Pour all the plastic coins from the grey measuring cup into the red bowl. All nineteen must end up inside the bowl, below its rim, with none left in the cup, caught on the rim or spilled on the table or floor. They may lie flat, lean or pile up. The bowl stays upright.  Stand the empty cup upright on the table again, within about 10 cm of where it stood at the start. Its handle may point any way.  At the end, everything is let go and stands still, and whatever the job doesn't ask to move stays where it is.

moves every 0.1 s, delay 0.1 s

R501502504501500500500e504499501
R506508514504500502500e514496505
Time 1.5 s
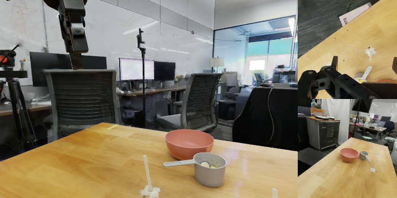C509 R473499328522596483456525586088e376400260

R512517528509501503500e531492511
R519530543513503506500e550489519
R527542555516505507500e568489530
R537554561517509508500e581491544
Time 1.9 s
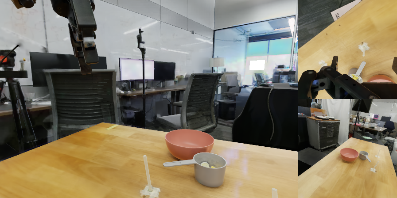C509 R477505337520598494456514589088e384399264

R547566562516512507500e589498559
R556576556514515504500e590507573
R565583546510516500500e585518583
R570586534507517495500e576529589
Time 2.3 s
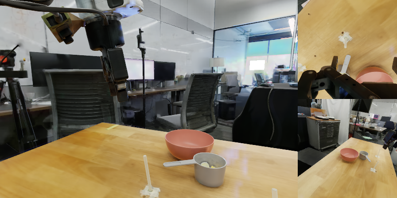C509 R490525352516598509466497594088e405399278

R573582521504516491500e564538591
R574573511501515487500e548544589
R571559504499512484500e534546582
R565544501498509483500e522544570
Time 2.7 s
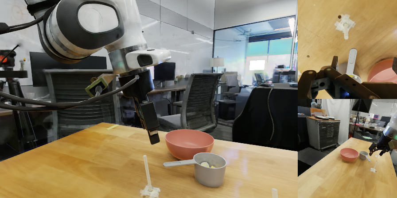C509 R509548354527596510480496598088e422408300

R554529500498506484500e513538556
R539517501498504488500e506528540
R525507503499503492500e502517524
R514500505500503496500
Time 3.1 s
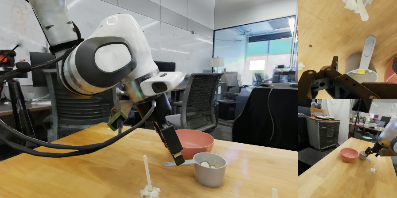C509 R521556353540592506483500599088e427417314

R509496505501502498500
R506495504
R505496502
R504497501
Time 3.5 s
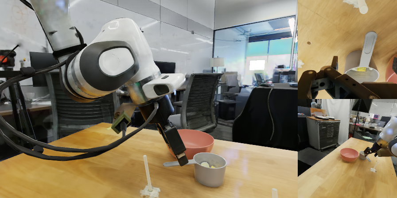C509 R522556354541591507484500599088e427419316

R503497501
R502498500
hold
hold
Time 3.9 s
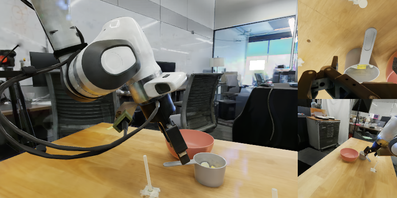C509 R523555354542591507485500599088e427419316

hold
hold
R502508502499500500482
R504515503499500500482
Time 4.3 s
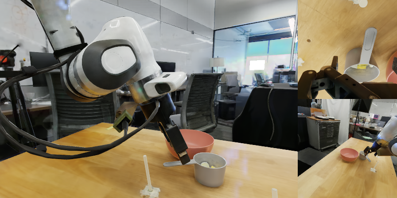C509 R523555354542591507485500599086e427419316

R506520504499500500484
R507522505500500500494
R507520506
R508517504501501500472
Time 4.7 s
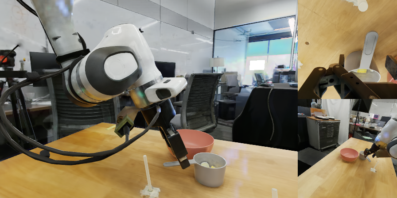C509 R524560355542591505485501599070e428422319

R508514503501501500472
R508513503501501500475
R507513504501501500484
R507512503501501500493
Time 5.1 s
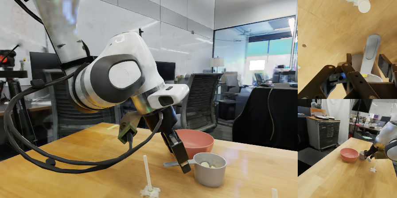C509 R525563355542591505485502599042e430424321

R505510503
R504508503
R503505502
R502504502
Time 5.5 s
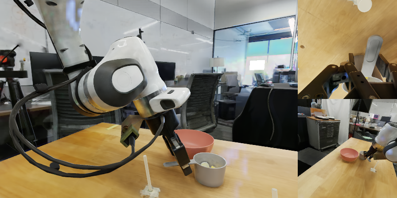C509 R526564355542591504485502599042e431426322

R502503502
R502504502
R502503501
R501503500
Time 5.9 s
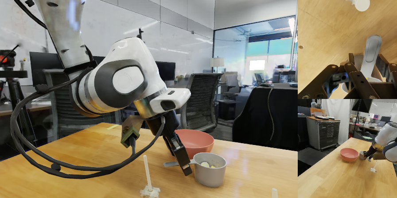C509 R527565356542591505486501599042e432426321

hold
hold
hold
hold
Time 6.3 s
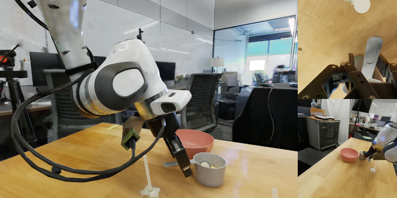C509 R527566356542591505487500599042e432427322

hold
hold
R500499500500499500460
R500499500500499500460
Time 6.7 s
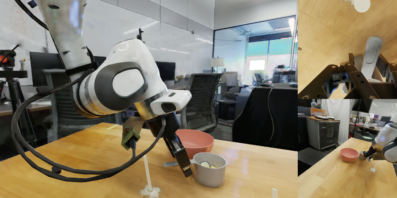C509 R527565356542591505486501599040e433427322

R500499500500499500461
R500499500500500500470
R500499500500500500479
R499499500500500500480
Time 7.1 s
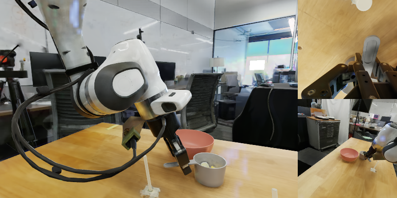C509 R527565356542591505485501599020e432426321

R499499500500500500480
R499499500500500500480
R499499500
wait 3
R500489498
R500478497
R500463493494497500490
R499451488487494500490
R495445489480492501490
R491443492478491501490
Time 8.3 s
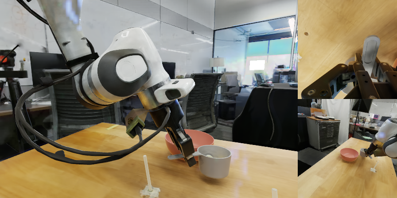C509 R530555354543590499481510598020e426422321

R490449503476490501490
R492456511476490501490
R495468518477491500490
R498478521478492499490
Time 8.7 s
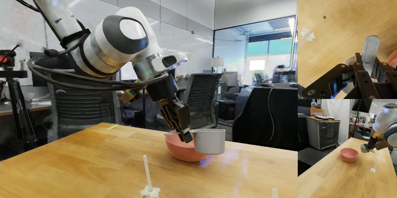C509 R526542357543589485470530591020e416418321

R501485518481493498490
R506491510485495497490
R509494507487496497490
R509494506487497497490
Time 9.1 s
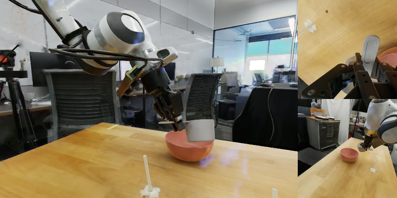C509 R524540363543587477464541584020e413420324

R509493506488497497490
R507493508489497497490
R506493509490497497490
R505493509490498497490
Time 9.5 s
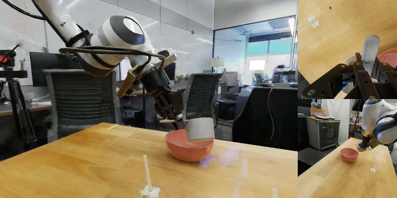C509 R524539366545585472462547580020e412422327

R504493509490498497490
R504494506491498497490
R505495503493499497490
R505495500495500498490
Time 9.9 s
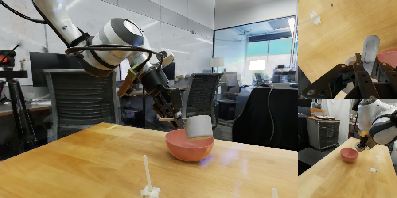C509 R524539368546583468460551576020e412424329

R505495499495500498490
R505494498496500498490
R505494499496500498490
R505495499497501498490
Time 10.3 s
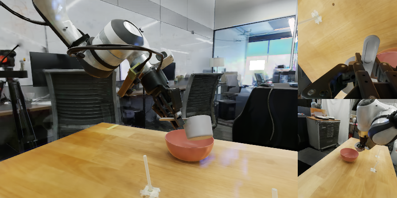C509 R524539368546582467460553575020e411425330

R504497499
R503498499
R502500499
hold
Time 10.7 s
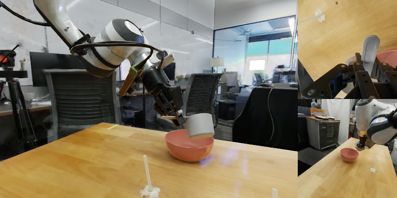C509 R525538368547581465460555574020e411425330

hold
hold
hold
hold
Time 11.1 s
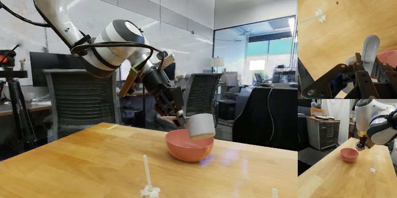C509 R526538368547581465461555574020e411426331

R500498502495497500490
R501497503490495500490
R502497506483492500490
R503497509479490500490
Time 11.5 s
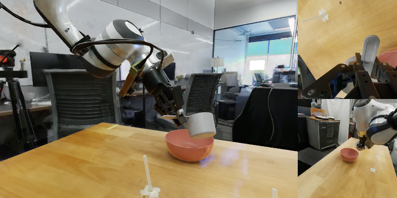C509 R526537368549578460461560569020e411427332

R505499512476488501490
R506501514475487501490
R506502514474487501490
R506503514473487502490
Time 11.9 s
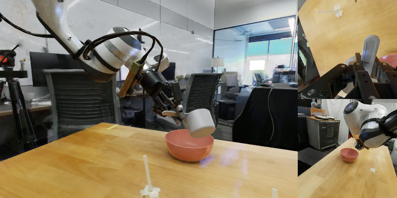C509 R526535370555566449455575549020e409434337

R506503513473487502490
R506503513473487502490
R506504512473487502490
R506504512473488502490
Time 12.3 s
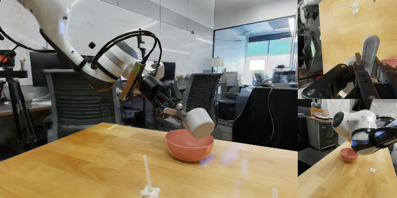C509 R528534374562551440452585523020e408443343

R505505512473488503490
R505505512473488503490
R504506512474489503490
R503506512474489503490
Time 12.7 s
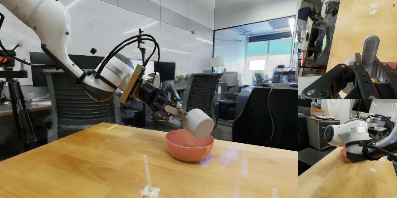C509 R529534377569534437452588495020e406452347

R503506511475490503490
R503506510475490503490
R503505509476491503490
R503504508476491504490
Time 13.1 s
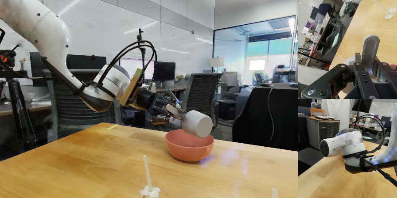C509 R530534380576519438455584470020e405459350

R503504507477492504490
R503503506478492503490
R503503505478492503490
R502504505477493503490
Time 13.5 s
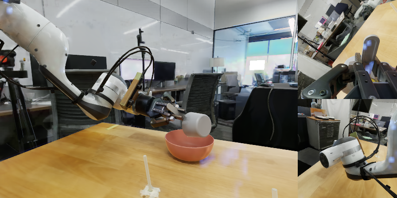C509 R530534383582507443459576450020e403464351

R502504504477493503490
R502504504477493502490
R502504504477493502490
R502504504477493503490
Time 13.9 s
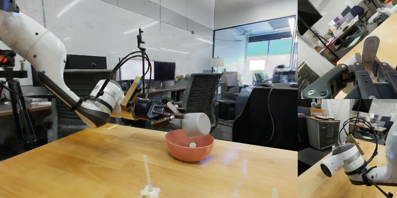C509 R531534386586495450464564432020e401469352

R501504503477493503490
R501505501478493503490
R501507498483496504490
R501509495489498505490
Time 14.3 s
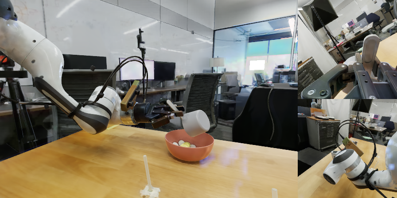C509 R531532389590484458471551419020e399472352

R502510493493500505490
R503509493495500506490
R503510492496500506490
R503510492497501506490
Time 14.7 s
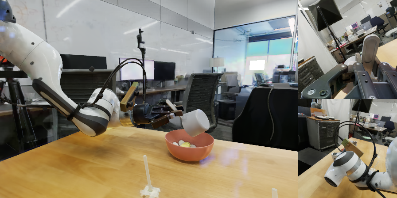C509 R531532390590483460472548417020e398473352

R502509492498501505490
R500506494499501504490
R499503496
R499501498
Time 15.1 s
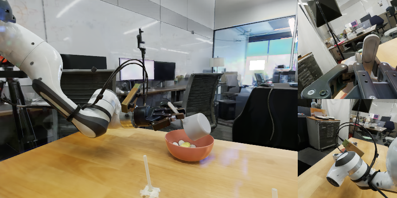C509 R532535388591485460470544415020e398473352

R498500499
hold
hold
hold
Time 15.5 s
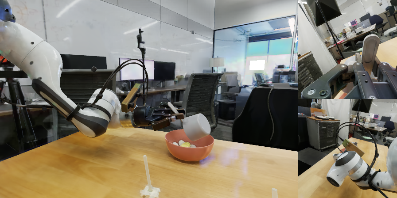C509 R531534388591486460470544416020e398472352

hold
hold
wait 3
R500503497505502500490
R501504494511505500490
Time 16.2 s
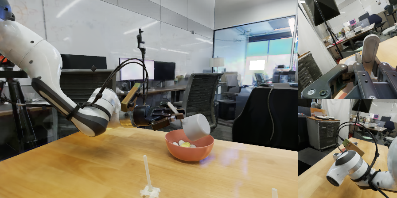C509 R531535387590487459469545416020e398471352

R501504492518508499490
R501502492523510499490
R502500491526511498490
R502499490527513498490
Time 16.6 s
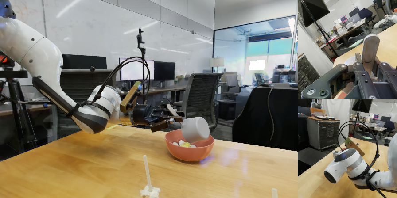C509 R530536385587496451462558428020e399469352

R502499489528513498490
R501499489528514498490
R500500490528514497490
R498500490527514497490
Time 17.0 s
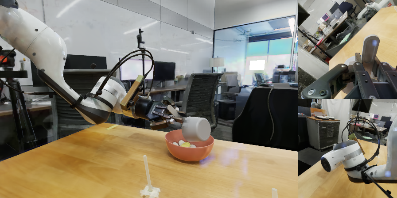C509 R530536382580512442454574451020e402464351

R498500490527514497490
R498500489527514498490
R498500488527514498490
R499500486527514499490
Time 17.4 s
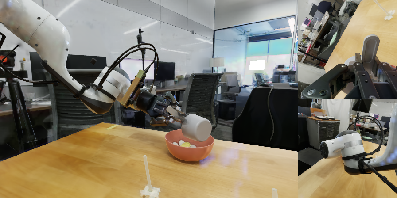C509 R529536379572527436449583477020e405458349

R499502486528514499490
R498502486528513499490
R497503487528513499490
R496503487528513499490
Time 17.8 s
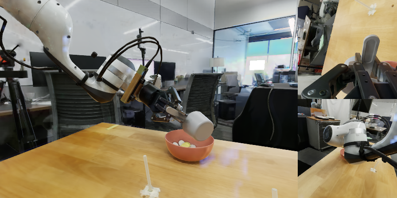C509 R529536376565544437448585506020e408450346

R495503487528514499490
R495503487528514499490
R495503485528514499490
R495503484527514500490
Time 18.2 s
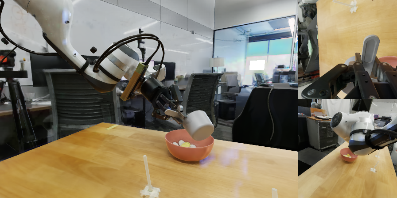C509 R528537374557560444451580535020e409441342

R495503484527514500490
R496503484527514500490
R496503485527514499490
R495503485527515499490
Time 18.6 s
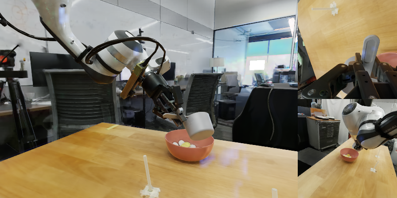C509 R526538371550574456455566560020e411432336

R498503477527515499490
R500503469526515500490
R503504462526515500490
R505504459526515500490
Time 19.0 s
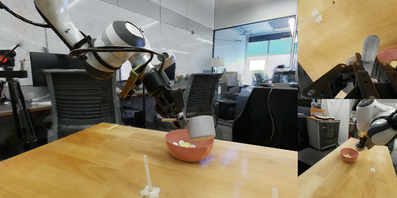C509 R526540366546584471464547580020e413424328

R505509461527514500490
R504513463527514500490
R502524473527514501490
R500533483526515501490
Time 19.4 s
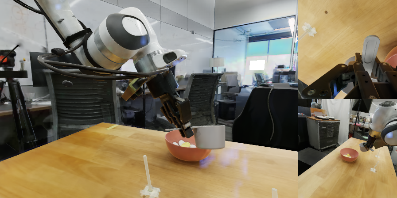C509 R528544356543590490475523594020e418419321

R501537492521512501490
R502537497515509500490
R504533499510507500490
R507530499506505500490
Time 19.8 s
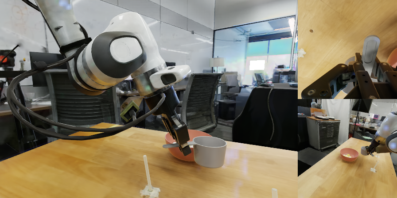C509 R526554355541591504483503599020e426419317

R509524497503504500490
R510522496501503499490
R511521495
R511521495
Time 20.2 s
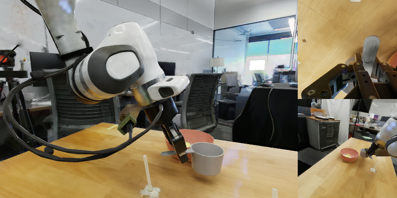C509 R525558356541591507485500599020e429421318

R512521495
R512520495
R513520495499503500490
R514520496499503500490
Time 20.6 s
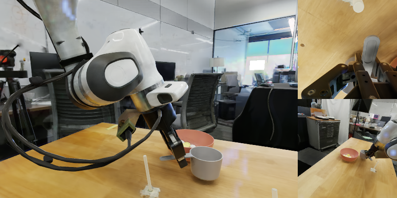C509 R524561356541591507485500599020e430423319

R514517496499503499490
R514514496499503499490
R513512496499503499490
R513511496499503499490
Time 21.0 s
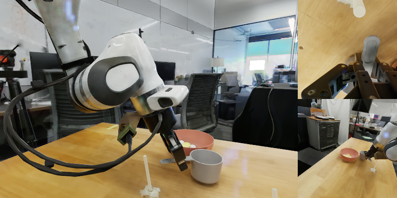C509 R524563356541591507485500599020e431424320

R513511496499503499490
R512511495499503499490
R511510495
R509507496
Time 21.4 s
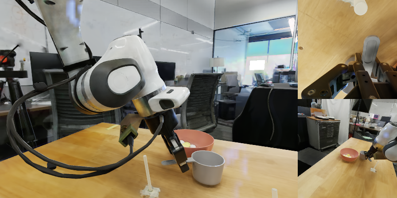C509 R526565355541591506486500599020e432426321

R506504498
R503501499
hold
R498500498
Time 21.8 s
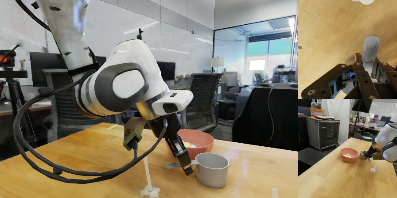C509 R528566355542590505487500599020e433427322

R498500498
R498500498
R498500498
R498500498
R498500498
R498500498
R497500499
R497500499
R497500499
R497500499
R497500499
R497500499
R497500499
R498500500
R498500500
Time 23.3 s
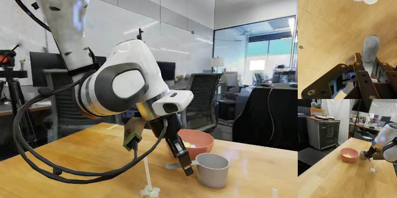C509 R528566355543590505487501599020e433427322

R498500500500500501522
R498500500500500501522
R498500500500500501522
R500498502501500500514
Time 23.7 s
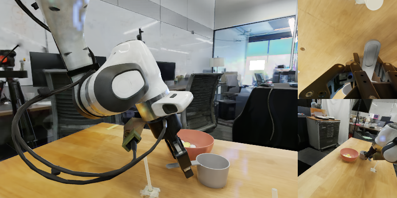C509 R527567354541591504487502599036e433427322

R502496504501499499506
R502496504
R502496504
R502496504
